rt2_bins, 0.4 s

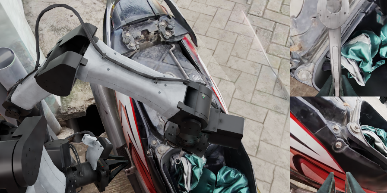R 207 -13 189, 92 6 -39, 23 -89 40, 15. L 378 -52 249, 13 9 -99, 60 -80 1, 9. Camera 181 -245 908, 20 48 -85, 92 -38 0

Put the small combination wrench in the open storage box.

0 128 128 128 128 128 128 220 126 105 100 134 127 99 255
